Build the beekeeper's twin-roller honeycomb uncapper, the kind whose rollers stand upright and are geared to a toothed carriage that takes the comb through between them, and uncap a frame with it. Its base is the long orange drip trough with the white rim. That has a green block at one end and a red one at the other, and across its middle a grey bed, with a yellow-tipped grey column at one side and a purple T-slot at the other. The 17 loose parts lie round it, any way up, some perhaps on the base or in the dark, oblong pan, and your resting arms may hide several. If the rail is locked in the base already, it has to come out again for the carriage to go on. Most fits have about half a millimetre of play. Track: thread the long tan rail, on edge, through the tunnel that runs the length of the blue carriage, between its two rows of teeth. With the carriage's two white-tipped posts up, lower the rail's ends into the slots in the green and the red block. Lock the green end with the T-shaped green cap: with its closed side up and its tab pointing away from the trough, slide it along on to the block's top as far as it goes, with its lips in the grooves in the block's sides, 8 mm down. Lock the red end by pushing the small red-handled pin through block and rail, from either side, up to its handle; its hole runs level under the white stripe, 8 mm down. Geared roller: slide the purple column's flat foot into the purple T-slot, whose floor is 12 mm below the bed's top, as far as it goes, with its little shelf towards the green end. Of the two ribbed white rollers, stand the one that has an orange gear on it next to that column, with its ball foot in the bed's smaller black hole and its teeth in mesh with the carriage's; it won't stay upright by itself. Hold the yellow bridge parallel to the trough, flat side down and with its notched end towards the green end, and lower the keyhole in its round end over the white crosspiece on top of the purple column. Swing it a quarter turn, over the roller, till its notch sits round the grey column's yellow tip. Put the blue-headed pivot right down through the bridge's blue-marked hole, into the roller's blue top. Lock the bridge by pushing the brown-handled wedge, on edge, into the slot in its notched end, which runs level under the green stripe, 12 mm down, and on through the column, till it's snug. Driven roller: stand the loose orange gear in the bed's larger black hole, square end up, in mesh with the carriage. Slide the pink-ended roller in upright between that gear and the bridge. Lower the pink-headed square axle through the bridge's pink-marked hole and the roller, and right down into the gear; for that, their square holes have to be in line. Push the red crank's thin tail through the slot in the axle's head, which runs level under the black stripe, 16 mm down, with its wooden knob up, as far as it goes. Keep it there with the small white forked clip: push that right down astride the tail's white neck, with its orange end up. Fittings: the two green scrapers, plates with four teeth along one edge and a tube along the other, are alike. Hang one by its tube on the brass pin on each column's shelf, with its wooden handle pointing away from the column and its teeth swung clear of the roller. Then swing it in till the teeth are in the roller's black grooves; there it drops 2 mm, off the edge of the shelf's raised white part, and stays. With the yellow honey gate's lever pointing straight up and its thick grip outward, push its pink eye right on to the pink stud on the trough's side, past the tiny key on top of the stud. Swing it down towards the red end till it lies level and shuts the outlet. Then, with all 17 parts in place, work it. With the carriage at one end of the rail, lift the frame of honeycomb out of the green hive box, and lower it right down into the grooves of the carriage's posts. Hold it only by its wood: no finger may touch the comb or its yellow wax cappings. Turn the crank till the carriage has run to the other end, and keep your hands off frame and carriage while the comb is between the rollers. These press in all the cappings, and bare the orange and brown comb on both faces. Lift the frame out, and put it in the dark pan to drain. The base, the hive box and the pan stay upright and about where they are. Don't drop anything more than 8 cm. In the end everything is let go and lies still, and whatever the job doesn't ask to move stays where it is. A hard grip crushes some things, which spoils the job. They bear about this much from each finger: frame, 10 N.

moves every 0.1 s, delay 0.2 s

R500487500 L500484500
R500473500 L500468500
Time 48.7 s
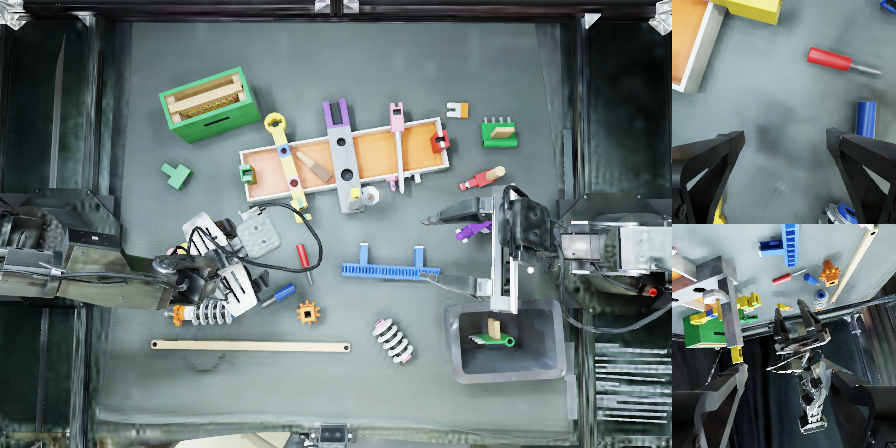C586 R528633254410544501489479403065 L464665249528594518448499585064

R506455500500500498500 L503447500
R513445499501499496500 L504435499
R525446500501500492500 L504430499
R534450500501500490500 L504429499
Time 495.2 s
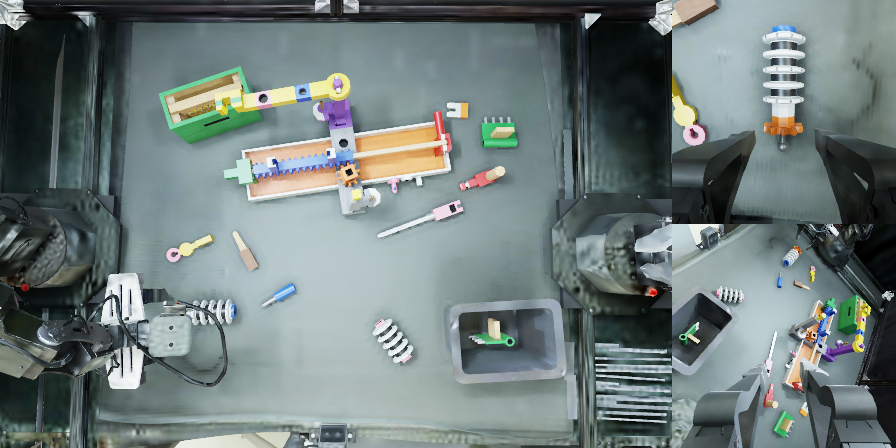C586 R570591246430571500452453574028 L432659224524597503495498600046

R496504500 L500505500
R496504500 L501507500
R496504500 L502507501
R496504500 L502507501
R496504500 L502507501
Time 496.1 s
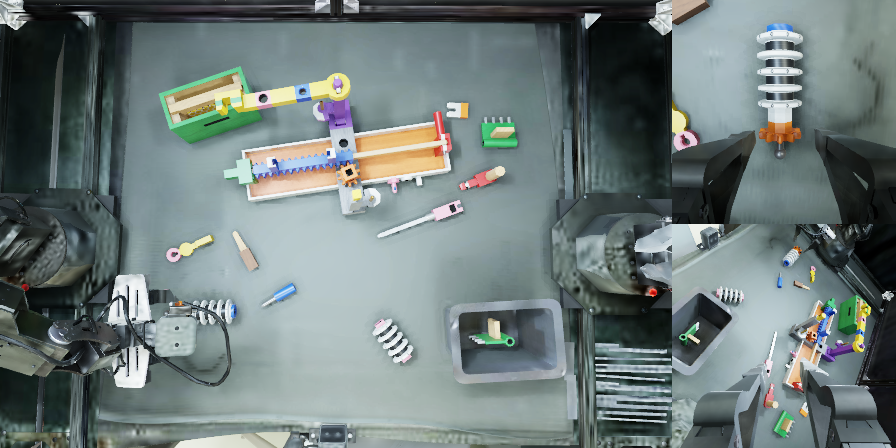C586 R570591245430571499452453574028 L433663223524597502497499600046

R496504500 L502507502
R496504500 L502507502
R496504500 L502508503
R496503500 L502508502
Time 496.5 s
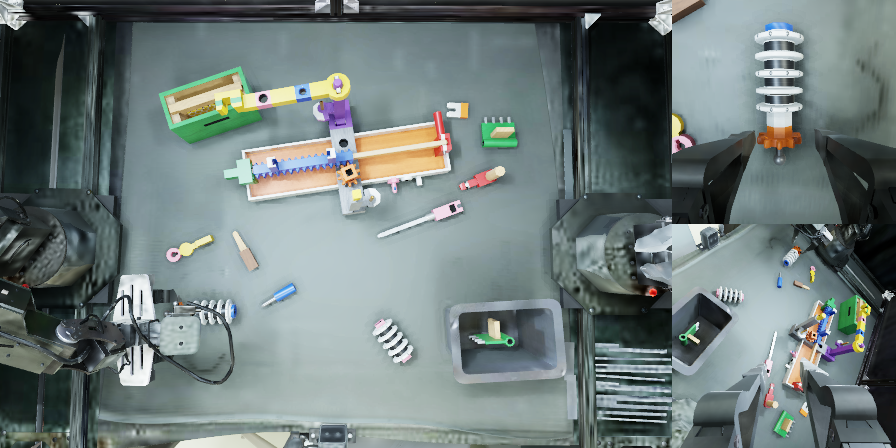C586 R570591246430571500452453574028 L433665223524597502496499600046

R496504500 L502508502
R496503500 L502505502
R496504500 L502506502
R496504499 L502507503
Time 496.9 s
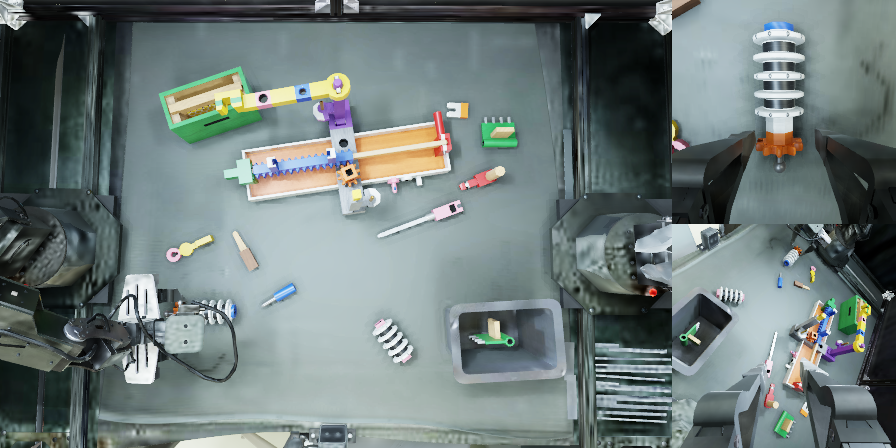C586 R570591246430571500452453574028 L434667223524597502497499600046

R496503500 L502507503
R496504500 L501505503
R496503500 L502504502
R496504500 L501505502
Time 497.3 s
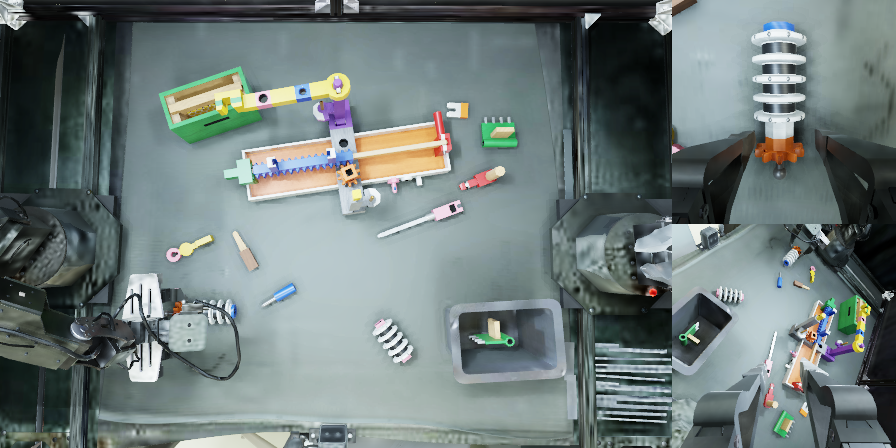C586 R570591245430571499452453574028 L434669223524597502497499600046

R496504500 L501505502
R496504500 L501505502
R496504500 L501503503
R496504500 L501502503
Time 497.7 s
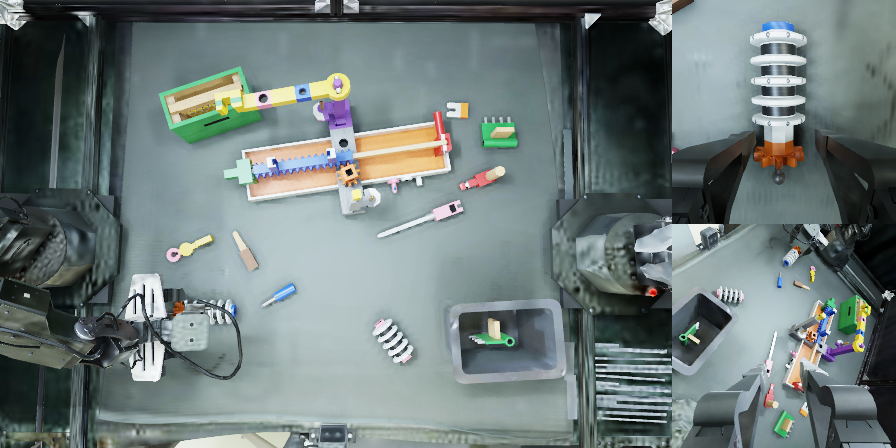C586 R570591246430571500452453574028 L434670223524597502496498600046

R496504500 L500501503
R496504500 L500501502
R496504500 L501501502
R496503500 L501501502
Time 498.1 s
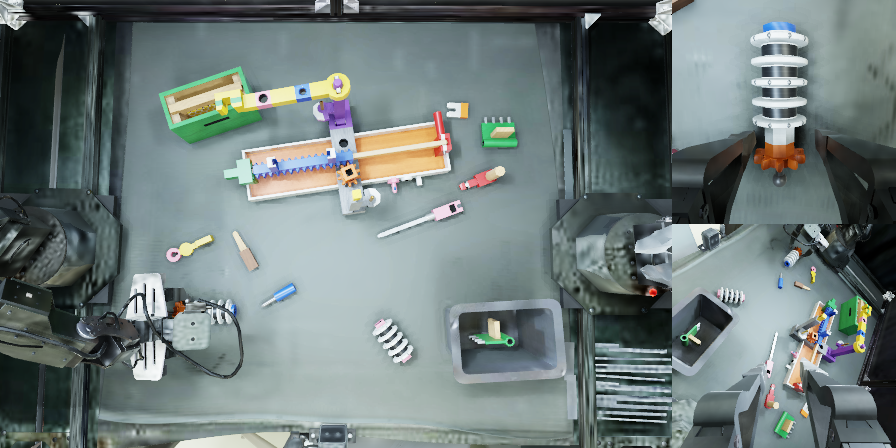C586 R570591245430571499452453574028 L435670223524597502496499600046

R496503500 L500501502
R496504500 L500501502
R496504500 L501501502
R496504500 L501501502
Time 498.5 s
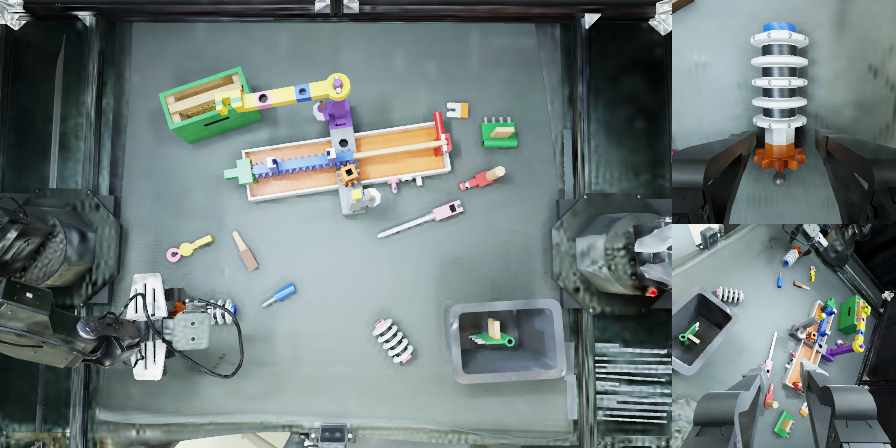C586 R570591245430571499452453574028 L435671223524597502496499600046

R496504500 L500501502
R496504500 L500500502
R496503500 L500501502
R496504500 L500501502
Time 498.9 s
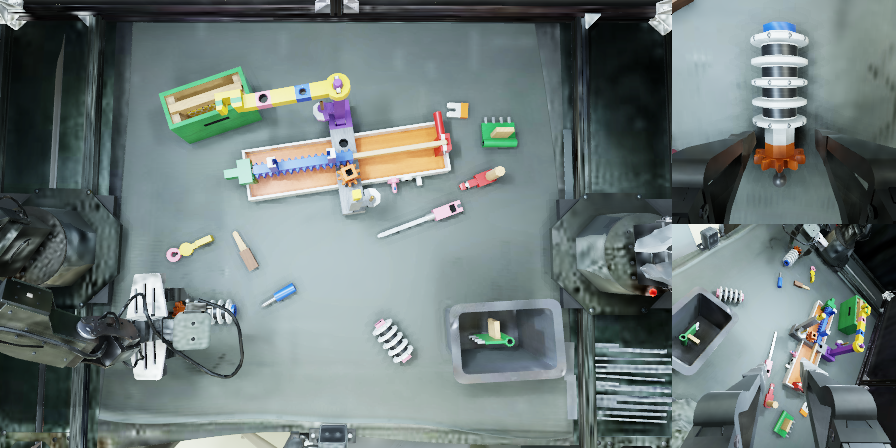C586 R570591245430571499452453574028 L435671223524597502496499600046

R496504500 L500501502
R496503500 L500501502
R496504500
R496504500 L500501502
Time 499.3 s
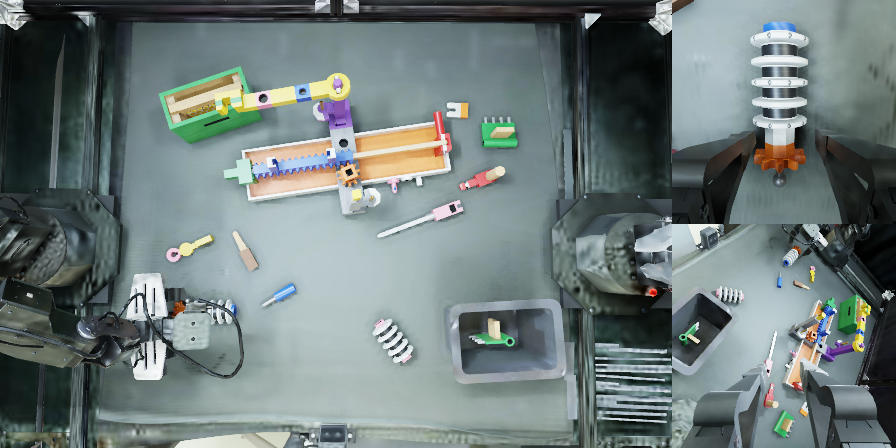C586 R570591246430571500452453574028 L435671223524597502496498600046

R496503500
R496503500
R496504500
R496504500
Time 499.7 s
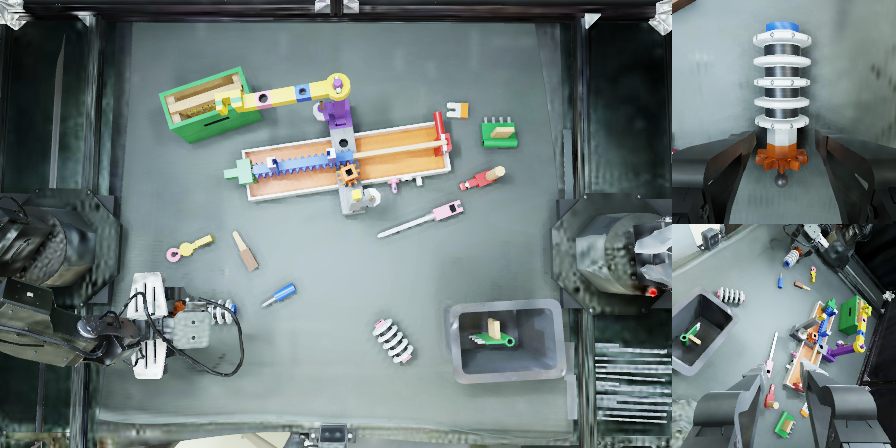C586 R570591245430571499452453574028 L435671224524597503496498600046

R496503500
R496504500
R496504499
R496504500
R496504500 L500500500500500500460
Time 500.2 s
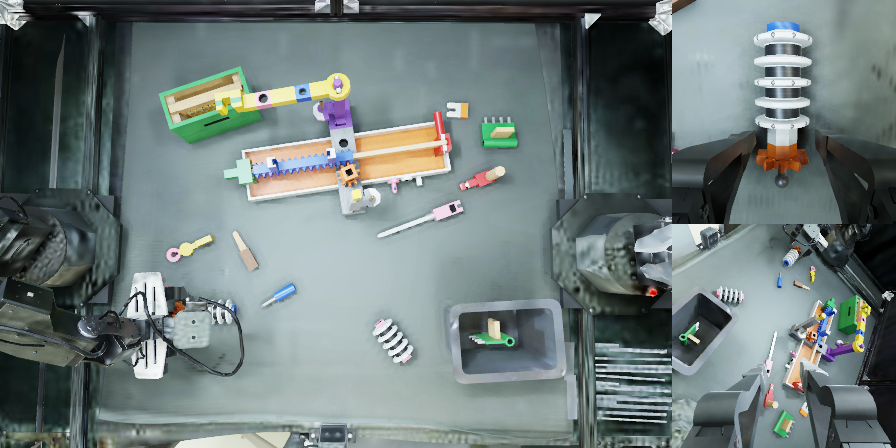C586 R570591246430571500452453574028 L435671224524597503496498600046

R496504500 L500500500500500500460
R496504500 L500500500500500500466
R496503500 L500500500500500500466
R496504500 L500500500500500500466
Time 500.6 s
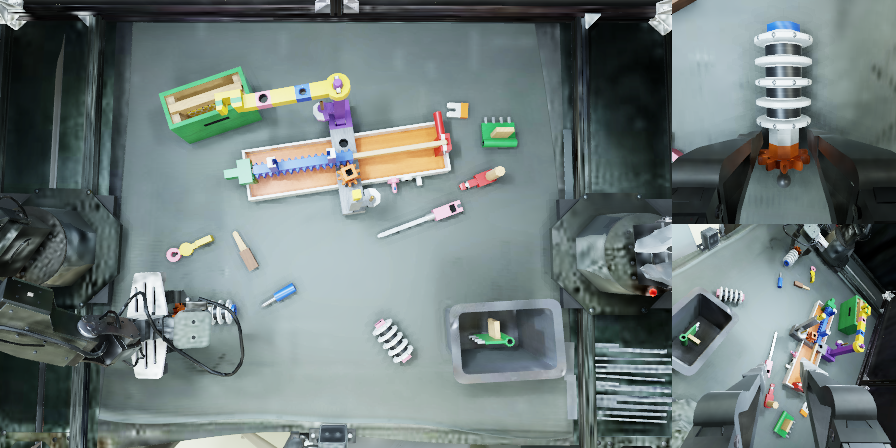C586 R570591245430571499452453574028 L435671224524597503496498600035

R496504500
R496504500
R496503500
R496504500
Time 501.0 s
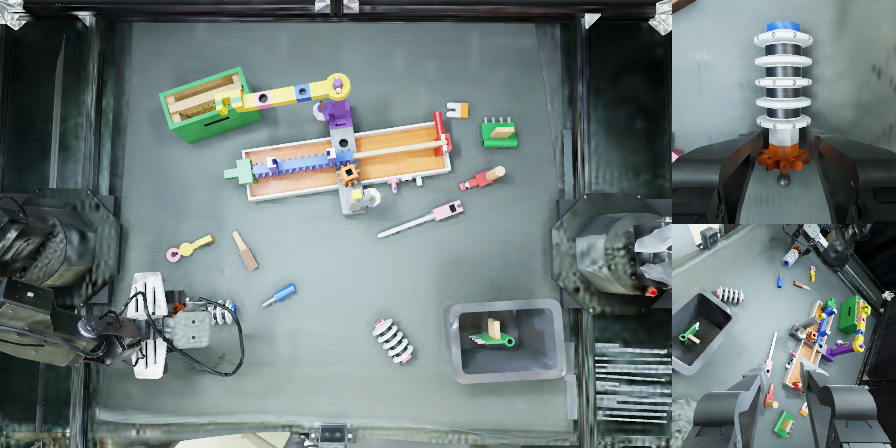C586 R570591246430571500452453574028 L435671224524597503496498600035

R496504500
R496504500
R496504500
R496503500
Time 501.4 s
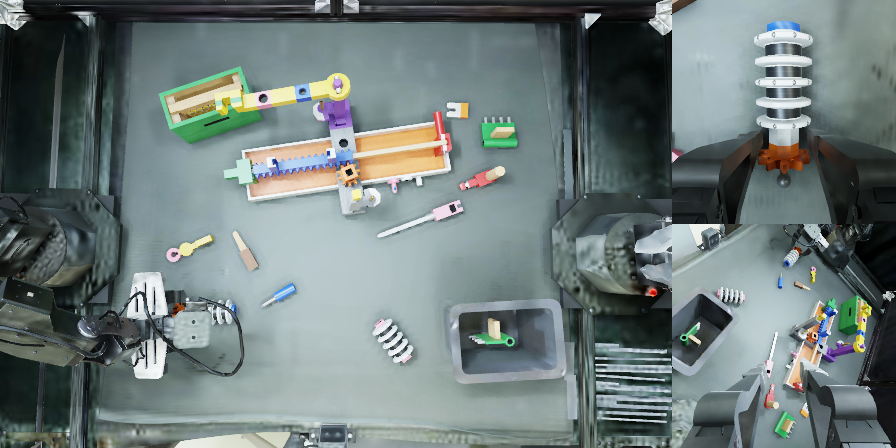C586 R570591246430571499452453574028 L435671224524597503496498600035

R496503500
R496503499
R496503500
R496504500
R496503500
R496504500
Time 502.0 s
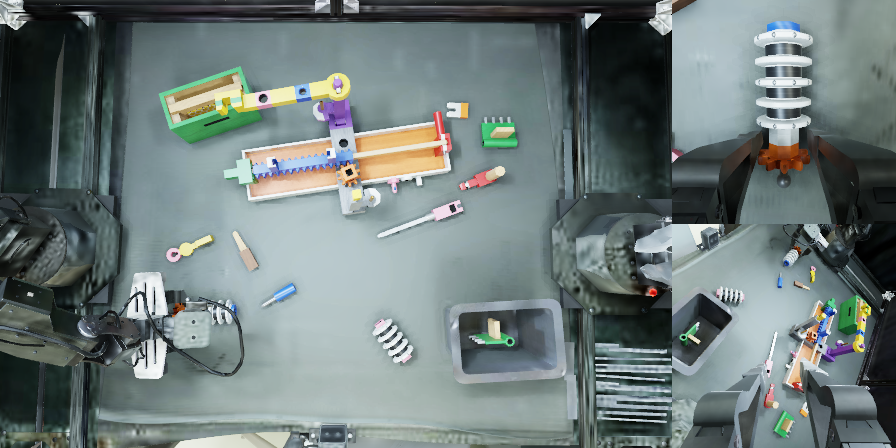C586 R570591245430571499452453574028 L435671224524597503496498600035

R496504500
R496503500
R496503499
R496504500
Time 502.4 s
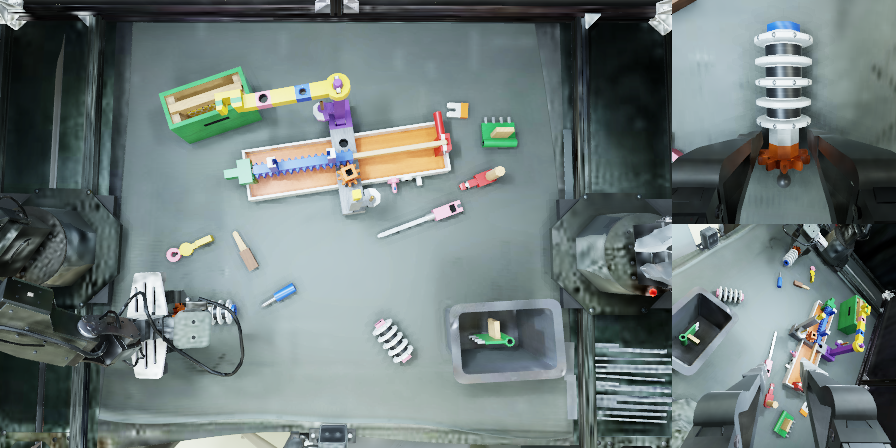C586 R570591246430571500452453574028 L435671224524597503496498600035

R496504500
R496503500
R496504500
R496504500
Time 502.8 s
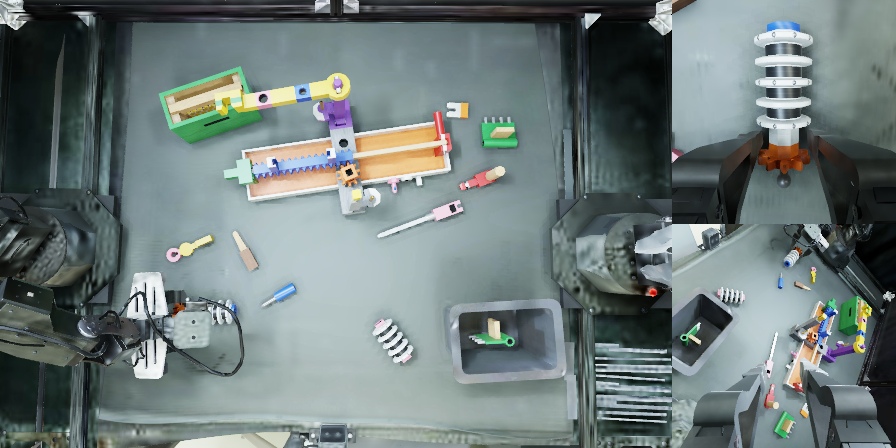C586 R570591245430571499452453574028 L435671224524597503496498600035

R496503500
R496503499
R496503499
R496503499
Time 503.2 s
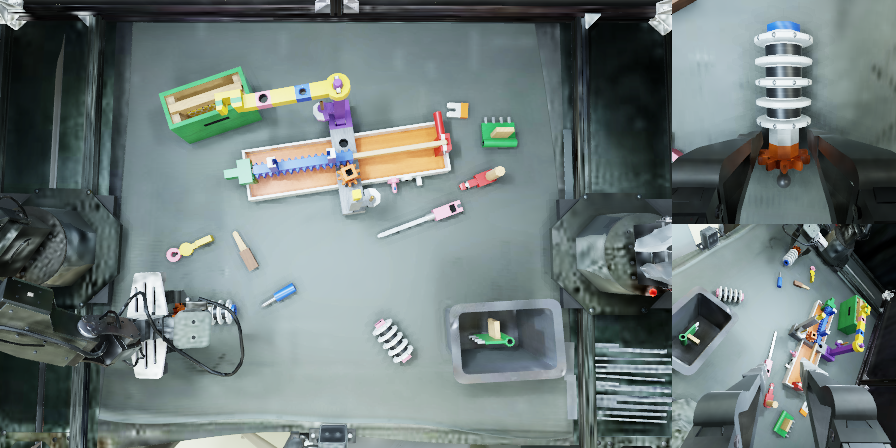C586 R570591246430571500452453574028 L435671224524597503496498600035

R496504499
R496504500 L500500500500500500515
R496504500 L500500500500500500515
R496503500 L500500500500500500512
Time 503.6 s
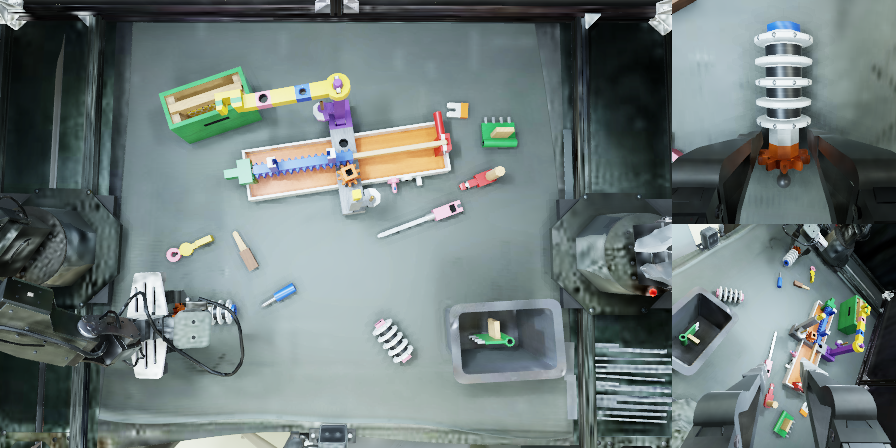C586 R570591245430571499452453574028 L435671224524597503496498600035

R496504500
R496504500
R496503500
R496504500
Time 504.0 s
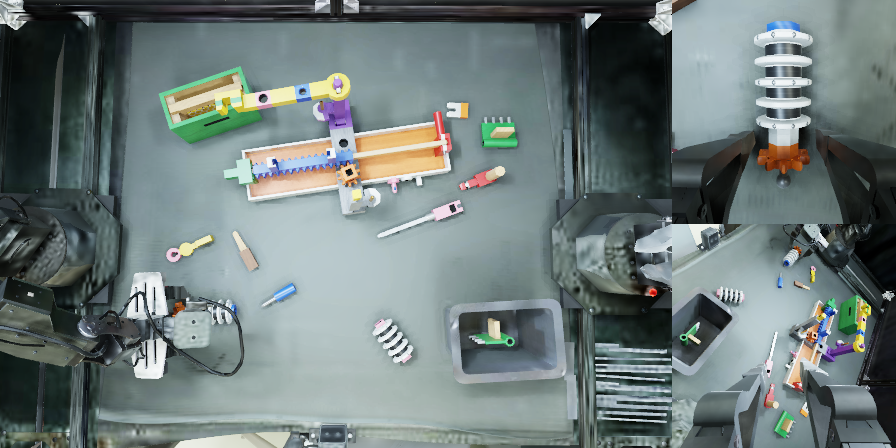C586 R570591246430571500452453574028 L435671224524597503496498600048

R496503499
R496504500
R496504500
R496503500
R496503500
R496504500
R496504500
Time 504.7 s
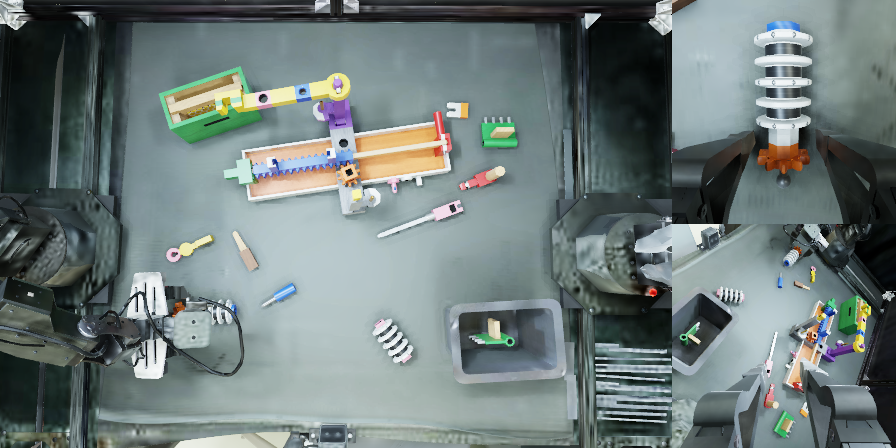C586 R570591245430571499452453574028 L435671224524597503496498600048

R496503500
R496503500
R496504500
R496503500
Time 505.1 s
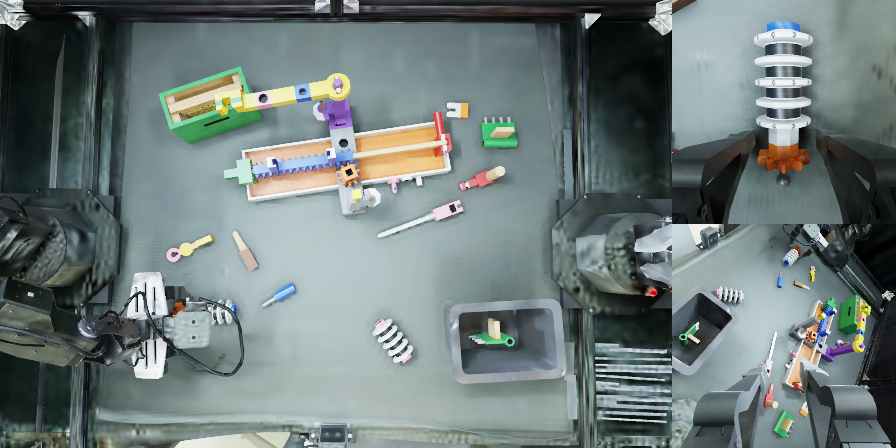C586 R570591246430571499452453574028 L435671224524597503496498600048

R496503500
R496503500
R496503500
R496503500
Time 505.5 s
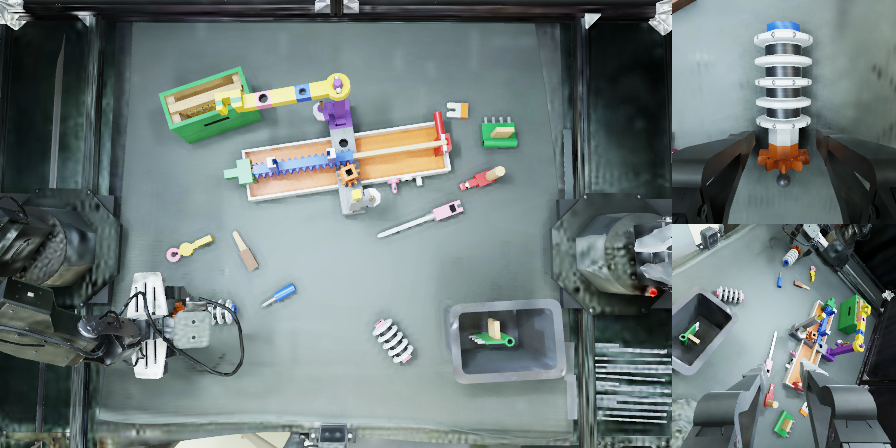C586 R570591246430571500452453574028 L435671224524597503496498600048

R496503500
R496504500
R496503500
R496503500
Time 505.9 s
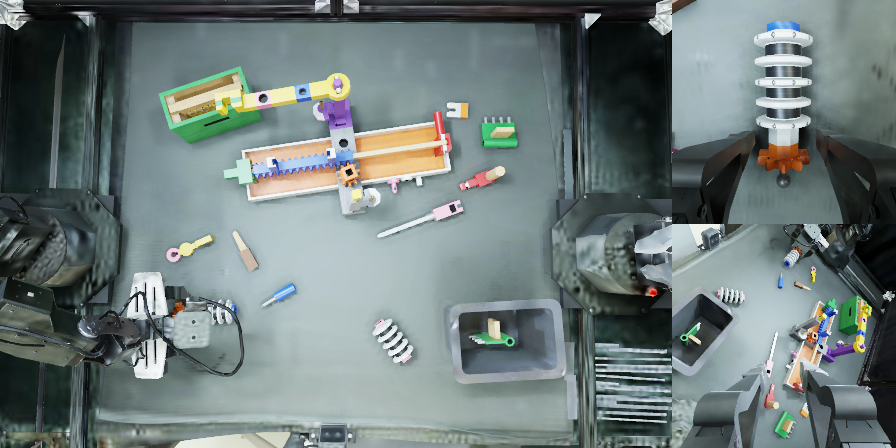C586 R570591245430571499452453574028 L435671224524597503496498600048

R496504500
R496503499
R496503500
R496504500
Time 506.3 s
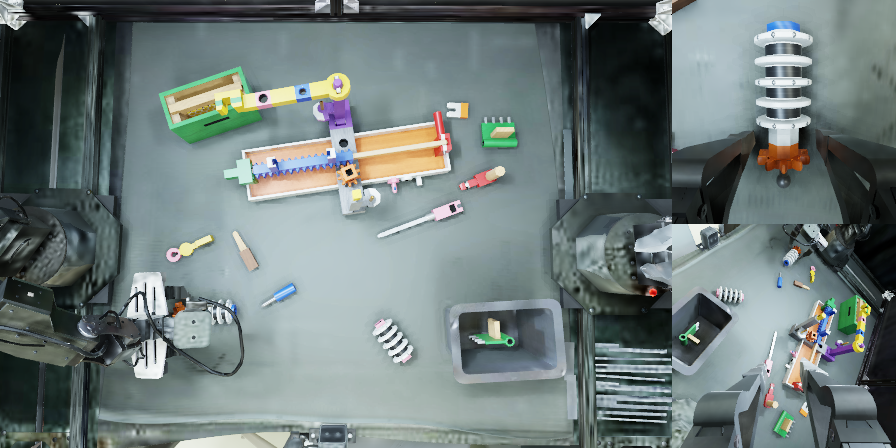C586 R570591245430571499452453574028 L435671224524597503496498600048

R496503500
R496503500
R496503501
R496503501
R496503501 L496484500
R496503501 L491468500
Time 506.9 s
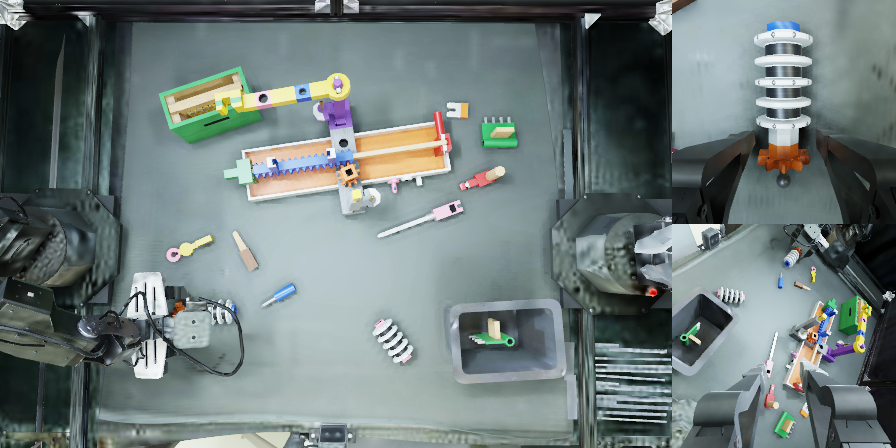C586 R570591245430571499452453574028 L435671224524597503496498600048

R496503500 L495449504498498498500
R496504500 L500439508496497497500
R496503500 L507437517493495496500
R496503500 L511438526491493495500
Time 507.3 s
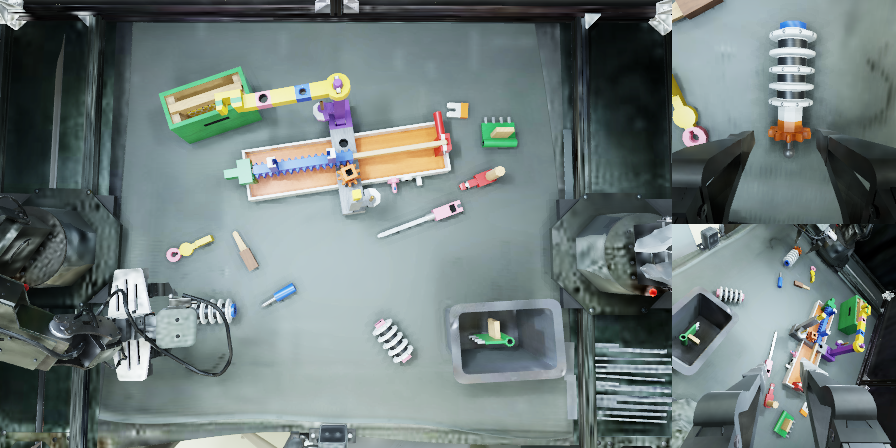C586 R570591246430571500452453574028 L432658226524597503493499600048

R496503500 L510439531491492492500
R496503500 L507438532491492490500
R496503500 L501438531492494488500
R496503500 L496438531493495487500
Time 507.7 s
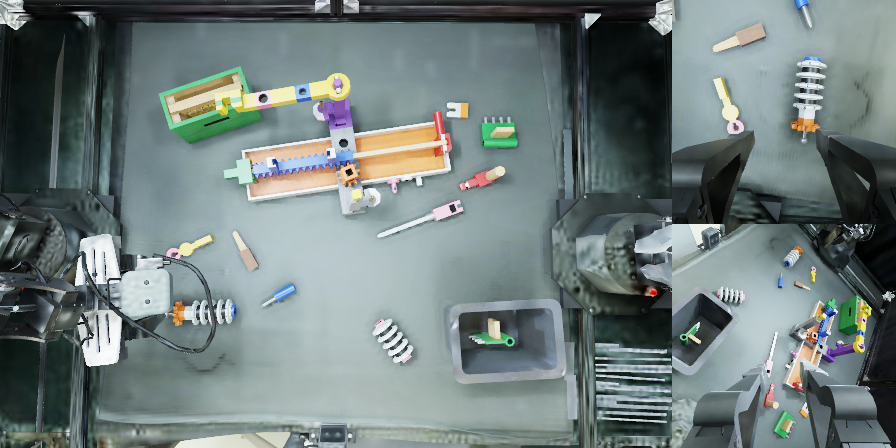C586 R570591245430571499452453574028 L434638237531595496485509598048

R496503500 L489437528496497485500
R496503500 L485437526498498483500
R496503500 L479438520502500481500
R496503500 L475438517505500480500
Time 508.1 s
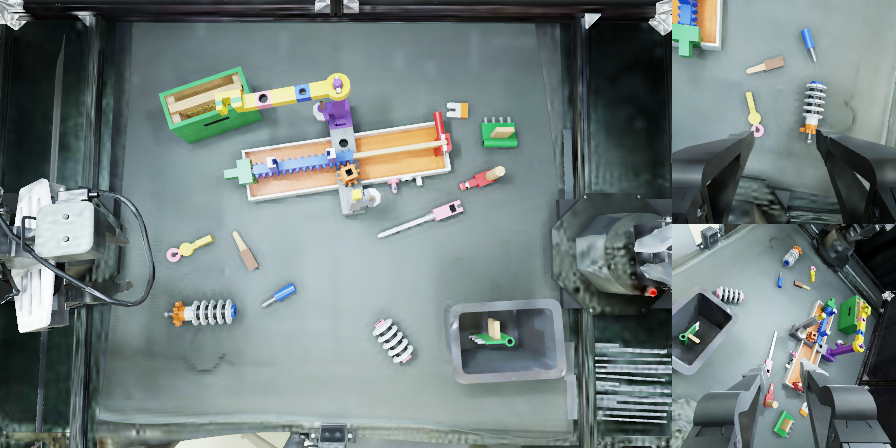C586 R570591246430571500452453574028 L430617248546588493482517597048

R496503500 L476446509507501482500
R496503500 L478455505508500485500
R497502500 L488472499506502491500
R498501500 L496485496504504496500
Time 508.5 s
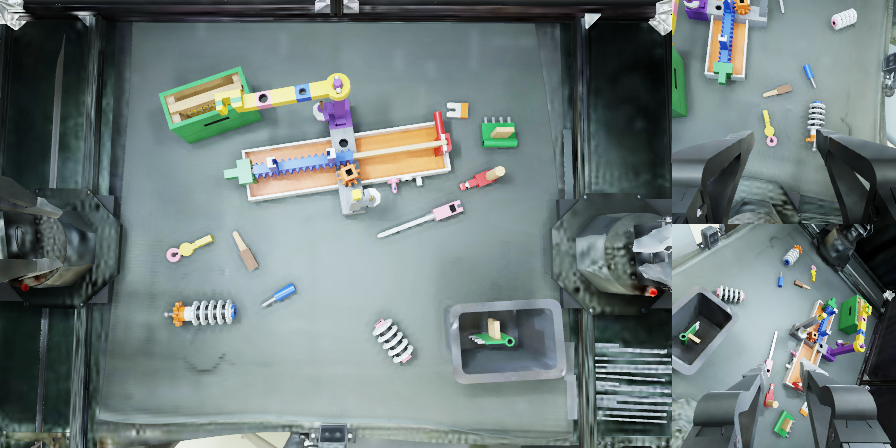C586 R569591246430572500451453574028 L421600254564577502482513598048

L500492499502502498500
L501493499
L502494500
L502495498
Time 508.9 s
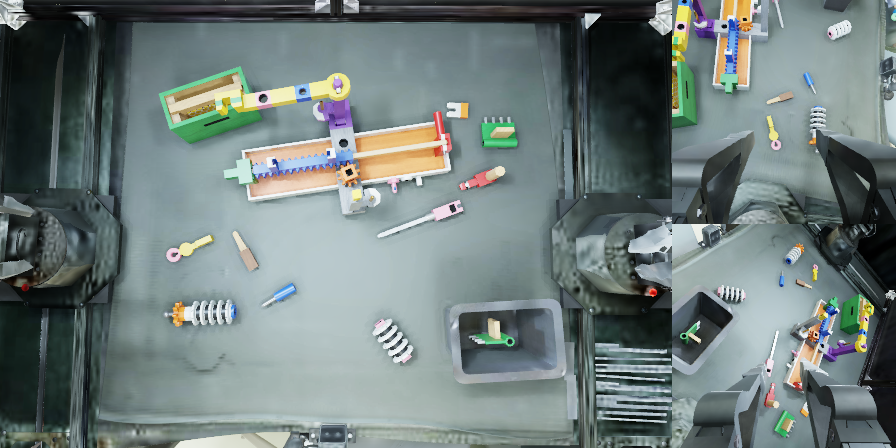C586 R569592245431572499451453573028 L420597253566575503485510598048

L502495498
L502495498
L502495498
L502495498
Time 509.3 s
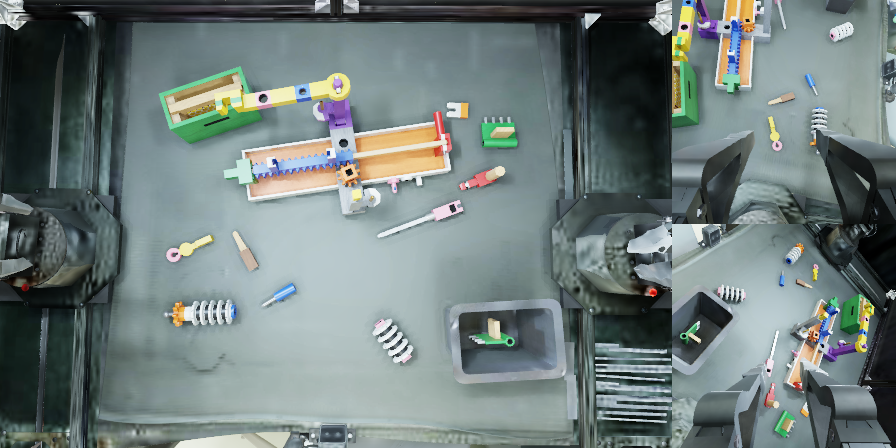C586 R569592245431572499451453573028 L420597253567575503485510598048

L502495499
L502495499
L502495499
L502495499
L503495499
L503495499
